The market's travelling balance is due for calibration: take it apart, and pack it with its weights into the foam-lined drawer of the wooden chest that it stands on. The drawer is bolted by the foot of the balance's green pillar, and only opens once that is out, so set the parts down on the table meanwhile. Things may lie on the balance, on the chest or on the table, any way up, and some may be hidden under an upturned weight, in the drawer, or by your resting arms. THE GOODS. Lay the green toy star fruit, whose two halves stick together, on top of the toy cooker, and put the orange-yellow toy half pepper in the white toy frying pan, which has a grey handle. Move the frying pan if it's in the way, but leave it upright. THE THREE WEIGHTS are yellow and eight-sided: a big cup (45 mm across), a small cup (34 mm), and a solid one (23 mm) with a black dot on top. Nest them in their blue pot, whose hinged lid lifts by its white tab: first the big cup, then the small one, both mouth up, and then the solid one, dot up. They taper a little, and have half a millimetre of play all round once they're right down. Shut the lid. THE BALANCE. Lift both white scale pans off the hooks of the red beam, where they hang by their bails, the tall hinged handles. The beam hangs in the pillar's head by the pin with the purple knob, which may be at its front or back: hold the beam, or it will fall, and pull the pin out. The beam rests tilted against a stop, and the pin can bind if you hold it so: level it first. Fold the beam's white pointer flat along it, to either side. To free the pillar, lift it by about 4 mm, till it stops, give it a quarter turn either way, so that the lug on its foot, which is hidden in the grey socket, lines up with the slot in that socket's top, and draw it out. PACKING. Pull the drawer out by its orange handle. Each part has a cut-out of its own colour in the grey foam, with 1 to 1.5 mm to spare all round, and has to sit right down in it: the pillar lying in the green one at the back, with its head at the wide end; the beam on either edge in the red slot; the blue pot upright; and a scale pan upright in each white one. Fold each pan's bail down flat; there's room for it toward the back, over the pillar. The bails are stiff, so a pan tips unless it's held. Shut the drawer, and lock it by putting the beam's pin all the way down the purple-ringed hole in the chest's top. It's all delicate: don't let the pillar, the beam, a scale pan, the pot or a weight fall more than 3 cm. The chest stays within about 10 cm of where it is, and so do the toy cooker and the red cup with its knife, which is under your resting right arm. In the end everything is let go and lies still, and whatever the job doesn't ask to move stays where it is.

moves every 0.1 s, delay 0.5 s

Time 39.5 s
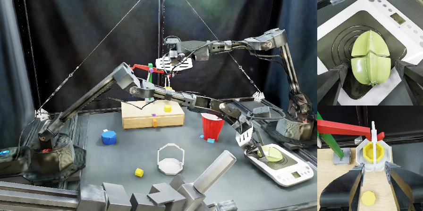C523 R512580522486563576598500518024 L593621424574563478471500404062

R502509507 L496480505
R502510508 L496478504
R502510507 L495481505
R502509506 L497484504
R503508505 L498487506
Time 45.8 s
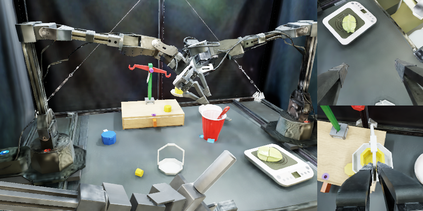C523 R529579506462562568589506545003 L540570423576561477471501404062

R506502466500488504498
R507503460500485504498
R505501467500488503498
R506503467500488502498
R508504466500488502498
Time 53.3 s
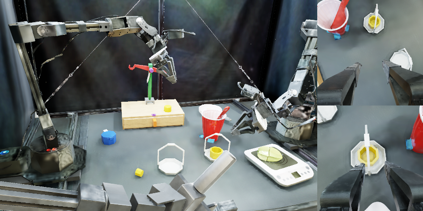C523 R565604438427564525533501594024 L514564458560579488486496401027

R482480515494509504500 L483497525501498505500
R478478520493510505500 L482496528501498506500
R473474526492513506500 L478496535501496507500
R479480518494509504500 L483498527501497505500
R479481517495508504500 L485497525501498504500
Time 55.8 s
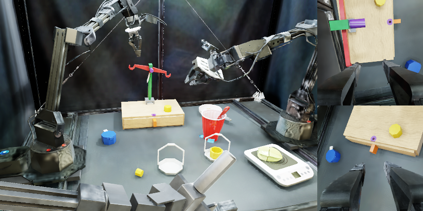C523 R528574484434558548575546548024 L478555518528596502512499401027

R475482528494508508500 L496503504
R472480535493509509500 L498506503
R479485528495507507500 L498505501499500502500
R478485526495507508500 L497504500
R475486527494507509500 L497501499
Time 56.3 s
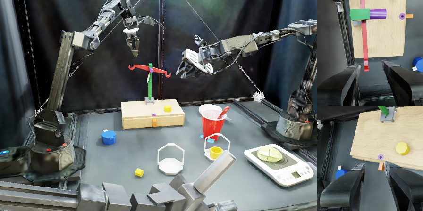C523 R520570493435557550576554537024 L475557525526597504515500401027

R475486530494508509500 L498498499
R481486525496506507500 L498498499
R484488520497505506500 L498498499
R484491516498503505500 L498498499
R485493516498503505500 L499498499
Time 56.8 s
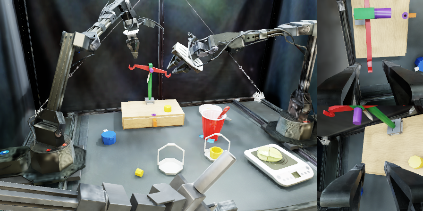C523 R510567504436556553574563523024 L475559526525597503515499401027

R487492515499502505500 L498497500
R489491514499502505500 L499498500
R491490511499501504500 L499497500
R492490510500501504500
R492493510500501503500
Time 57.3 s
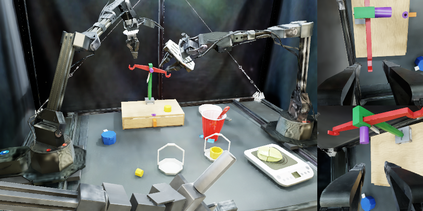C523 R504567512438556554573567514024 L475559526524597503515500401027

R492492510501500503500
R492491509501500503500
R495489508501500503500
R496487506501500503500
R497488505501500503500
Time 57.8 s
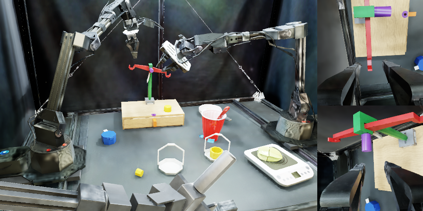C523 R501569515438556554572569512024 L475559525524597503515499401027

R497487506501500503500
R497488505501500503500
R497488505501500503500
R498491504
R499493503
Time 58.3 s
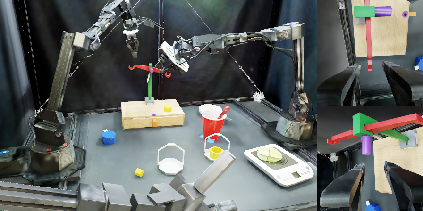C523 R499570516438556555572569511024 L475559525524597503516500401027

R500496502
R501497500
R501497500
hold
R500498499
hold
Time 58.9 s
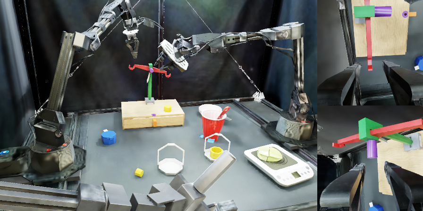C523 R499567517437554555570570512024 L475559525524597503515500401027

hold
hold
R500498500
R500498500
R500498499
hold
R500498500
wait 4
R500499501499500503512 L502507501
R500502501499500506512 L504511501
R500505503498500512507 L506522502
R501511505498500514500 L509529501
R501511504498500509500 L508524500
R500511506499500508500 L507520498
R498512506498500510500 L507517497
R494514508499500507500 L505514497
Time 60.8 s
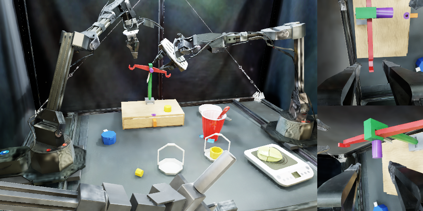C523 R498566517432549554564576511035 L475561526525597505516500401027

R493516509 L504509497
R492518508501500499500 L503505496
R492518507 L502504497
R493515507 L503504497
R492514507 L502504497
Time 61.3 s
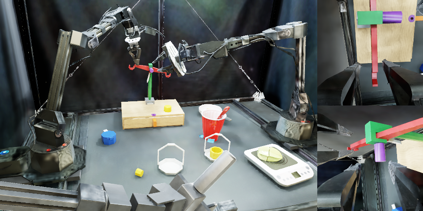C523 R496566519424537553548588507035 L477568527525597505517500401027

R492514507 L502504497
R492514507 L501503498
R494513506
R497513505
R498512503
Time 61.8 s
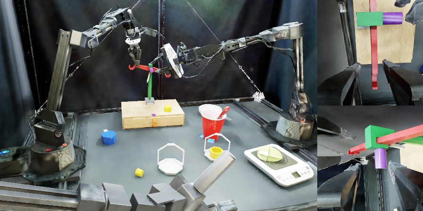C523 R494569521423536553547588509035 L477569527525597504516500401027

R499512503
R498511502
R499511503
R499509502
R500504502
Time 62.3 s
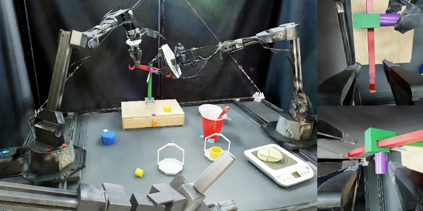C523 R492570523423536553547588508035 L478570526524597504516500401027

R500503501
R500502500
hold
hold
R500499500500500500472 L500500500500500499473
R500499501500500500472 L500500500500500499473
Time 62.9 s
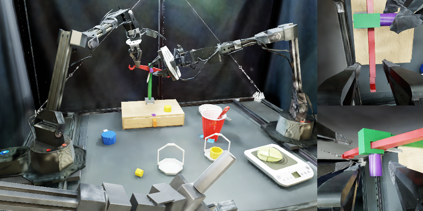C523 R492572523424537553548587508035 L478569526524597504516500401027

R500499500500500501483 L500499500500500499486
R500500500500500500492 L500500500500500500493
R500499499500500500492 L500500500500500500493
R501500500500500500492 L500500500500500500493
hold
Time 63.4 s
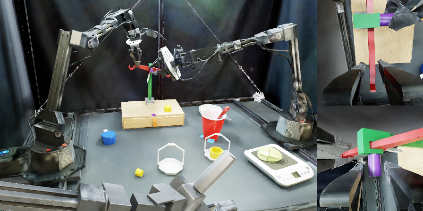C523 R492573523424538553549587508016 L478570526525597504516500401008

hold
L500502500501500496493
L500505500501500492493
L499507500502499489493
L499508500502499487493
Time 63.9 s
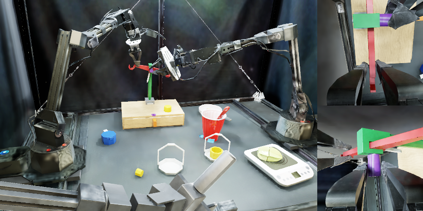C523 R492572523424537553548587508016 L478569526525597504516500401008

L500507500502500487493
L501508500501500488493
L501504500500500492493
L500503501500499496493
R501501496 L501503500
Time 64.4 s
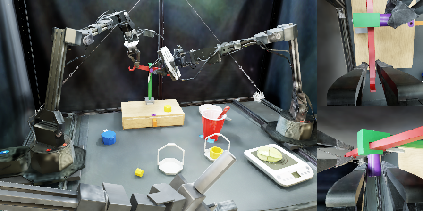C523 R492572523424537553548587508016 L477571526536593506515501401008

R501501492
R502500487
R503500482
R503499479
R504499479
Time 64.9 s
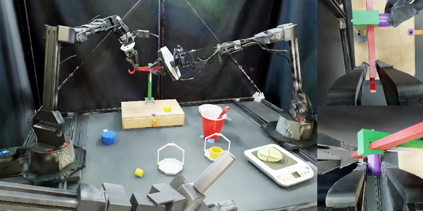C523 R492573523424537553548587508016 L477573526545589508515501401008

R503499479
R503501480
R504499484
R502499488
R501499488
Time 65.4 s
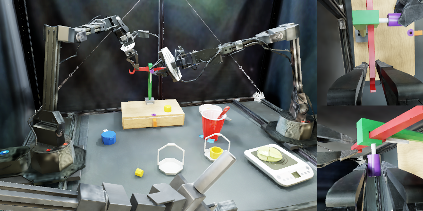C523 R493573519424537553548587508016 L478573526546589508516500401008

R501498487
R502497485
R501498485
R501496486
R501497490
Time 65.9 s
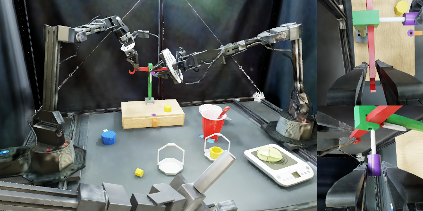C523 R494573514425538554549587508016 L478573526546589508516500401008

R500496493
R500497493
R500497493
R500497494
R500496495
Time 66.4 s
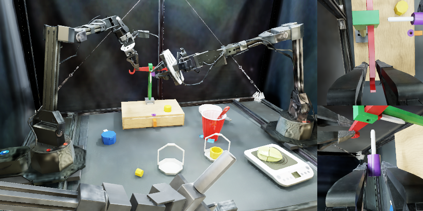C523 R494574511424538554549587507016 L478573526546589508516500401008

R499498494
R499498496
hold
hold
hold
hold
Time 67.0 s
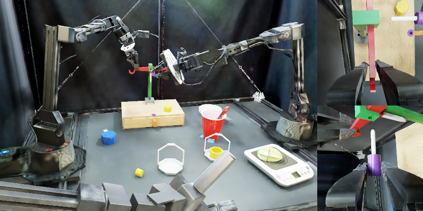C523 R494573510424537553548587508016 L478573526546589508516500401008

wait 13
R503505494501499498490 L500504501
R506508487501499496490 L500508499
R511514476503498492490 L500514499
R515519468504497489490 L500518497
R514519468503497490490 L500516496
R516521468503497489490 L500513491
R517522469503497488490 L502509487
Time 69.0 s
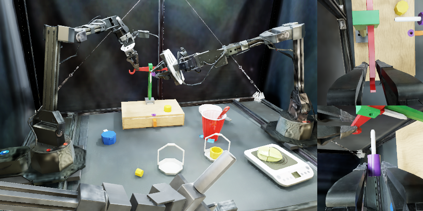C523 R495573508424538553550586509016 L478574526546589508515501401008

R518523466504497488490 L504509484
R513517476502498492490 L505506488
R513517476503497492490 L503506481
R516519475503497490490 L502508474499501499493
R519522469504497488490 L503509468
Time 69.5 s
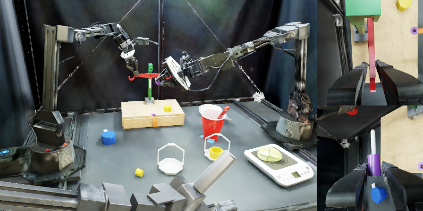C523 R500580495428546552562577517016 L477581525545589507516500401008

R513517475502498491490 L503507476
R514518475503498491490 L503508473499502499493
R515520475503497490490 L501512467
R517525470504496488490 L500514460498501498493
R514524476503497490490 L502511469
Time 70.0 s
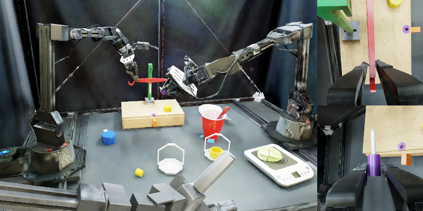C523 R506587483433553552571566524016 L478585516545589507516500401008

R515526476503498489490 L501514470
R517529475504498488490 L500518467
R518531469505496486490 L500521462
R513525476503497490490 L500516473
R513523476503497490490 L500518480500500500493
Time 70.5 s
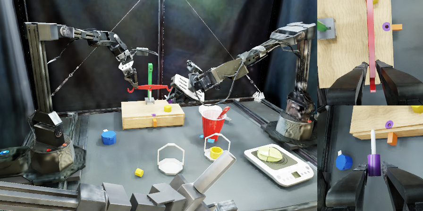C523 R512591471437558551577556531016 L478589503547588505514498401008

R514524475504497489490 L499523482501499501493
R516527469505496488490 L499526481
R511521475503497491490 L500520485
R511521476503497491490 L500517492500499501493
R513524476504497489490 L500518495
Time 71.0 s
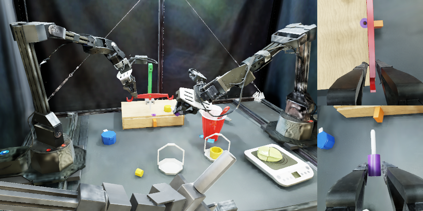C523 R518599460443565551582543537016 L478595492548588506514499401008

R517527470505496487490 L502520496
R513521476504497491490 L501517496
R512523477504497491490 L503517497
R513526476504496489490 L504519497498500502493
R516529473505496487490 L505520497498500502493
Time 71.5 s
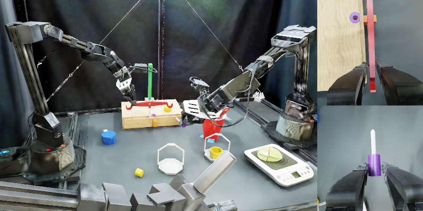C523 R524606450451570552585528544016 L478602487547588509516501401008

R516532473505495487490 L510519497497500502493
R514537475505496488490 L514518498497500502493
R509537485503498491490 L517517500
R505535492502499495490 L520515502
R503527499 L519516502
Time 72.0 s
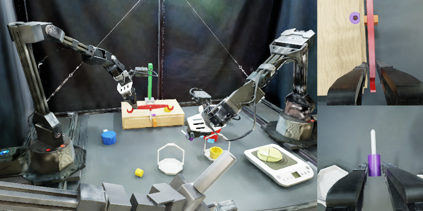C523 R530615438458574553585511551016 L479606488548587510516503401008

R501521500 L517519502
R501514500 L516519502
R502510501 L517517503
R502507501 L519513503
R502507502 L520511502
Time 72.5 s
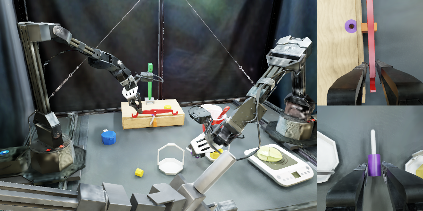C523 R533627431464576554583499556016 L485611488547588509515502401008

R502507501 L517507502
R502507502 L513506501
R502506501 L507500502
R501503501 L504495502
R501502501 L497483504498502500493
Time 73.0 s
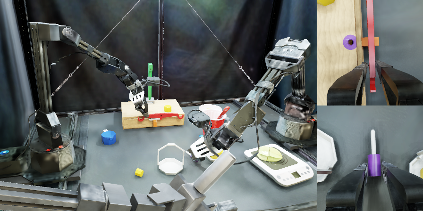C523 R533629431464576554583499556016 L492615489547588509516502401008

L493472507497503498493
L484469518497502497493
L478473527498501496493
L477478529498501496493
L477487531500499498493
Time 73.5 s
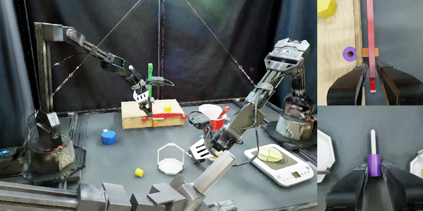C523 R533630431464576554583499556016 L494614488546588507515500401008

L478495534
L479501535501498501493
L484505527
L487510524500498502493
L490513520501499502493
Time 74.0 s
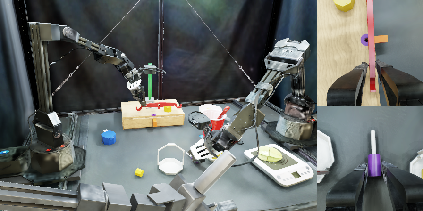C523 R534630432464576555583499556016 L485603497550587503511497401008

L490514519501498503493
L489511519501498502493
L493509514
L495510510
L497513507
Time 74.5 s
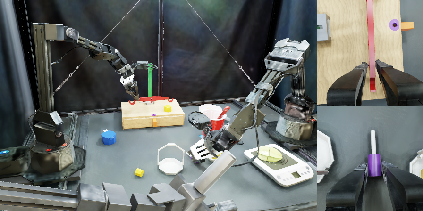C523 R534630432464576555583499556016 L478604508549587506513499401008

L499512506
L499513505
L499511504499499501493
L498512503
L499512502
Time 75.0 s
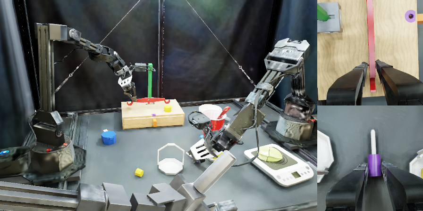C523 R534630432464576555583499556016 L475607513547588508514501401008

L498511501
L498509500
L498507500
L499508499
L498508500
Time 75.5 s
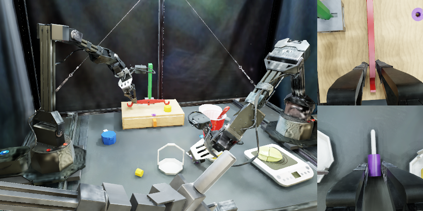C523 R534630432464576555583499556016 L475609514547588509515502401008

L499506499
L498504499
L499502500
L500502498
hold
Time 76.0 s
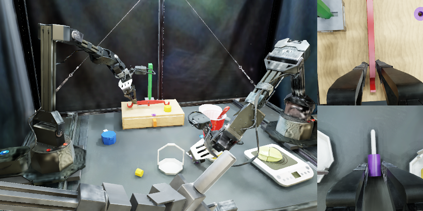C523 R534630432464576555583499556016 L475611514546588508515501401008

L500502499
hold
R500500499500500500517 L500501499500500500529
R500500500500501500517 L500501499500500500529
R500500500500500500513 L500500500500500500522
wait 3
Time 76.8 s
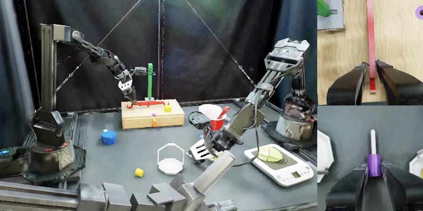C523 R534630432464576555583499556019 L475612514546588508516501401014

hold
hold
hold
R502493496 L499495500
R505486493 L496492500
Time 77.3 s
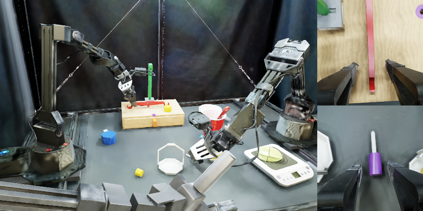C523 R534630432465576555583499555032 L475612514546588508516500401035

R506479490 L493482501
R505474487 L491473503
R501479490 L496461512503499498500
R498484493 L503454519504499496500
R496489497 L512455524504499495500
R497490498 L517458527505499495500
R497490498 L520463527504498495500
R497491498 L523470527502499494500
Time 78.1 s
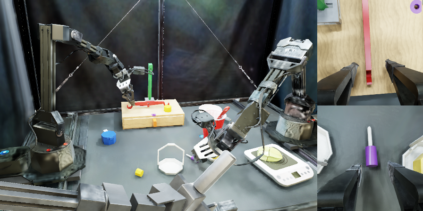C523 R537626429466576556583497555032 L472608514546589505515498401035

R497492499 L526474526501500494500
R499496499 L524480521501501494500
R499497500 L523489517501501495500
L522496513500500496500
L520498508500500497500
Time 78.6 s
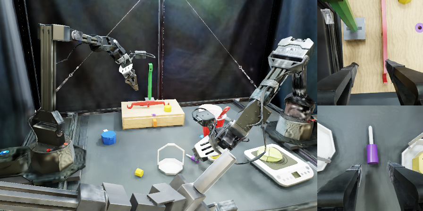C523 R536625428465576555583498555032 L478593524551586510516502401035

L517501504
L514502503
L511501503
L510500503
L510500502
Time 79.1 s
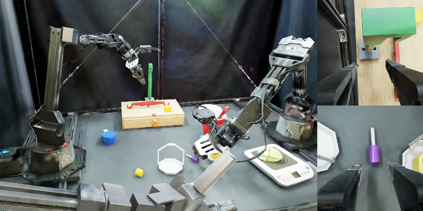C523 R536624428465576555583499555032 L485591531555583509516500401035

L510500502
L511501501
L509499502
L507497501
L506495501
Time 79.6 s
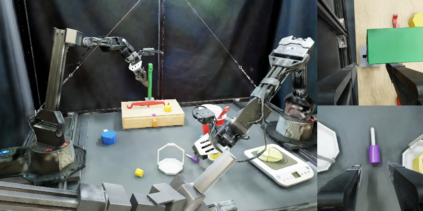C523 R536624428465576555583499555032 L488594532555583508516500401035

L505493501
L506494501
L505493501
L504494501
L503495501
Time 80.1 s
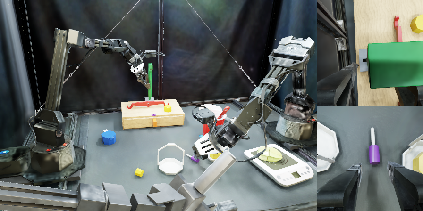C523 R536624428465576555583499555032 L490596532555583508516500401035

L502497501
L500497500
hold
hold
R497498504498498499506 L500499500500500500471
R494494508496496499506 L499499500500500500471
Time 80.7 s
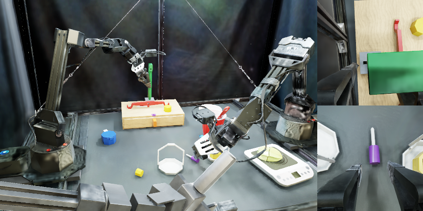C523 R536624428465576555583499555032 L491595532556582509516500401035

R487488519492493499500 L500498499500500500483
R483486530490491498500 L500499500500500500492
R487490528492493498500 L500499500500500500492
R488491529492493499500 L500499499500500500492
R489490529491490499500
R489489528491490499500
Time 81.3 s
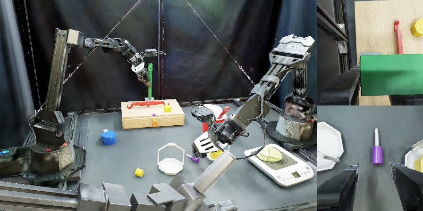C523 R534621429462579549580501560037 L491595532556582509516500401016

R490490535491491500500 L499497500
R492491537491490501500 L500496500
R493492533491491501500 L499494500
R493492535492492503500 L500495500
R495494536493492504500 L500495500
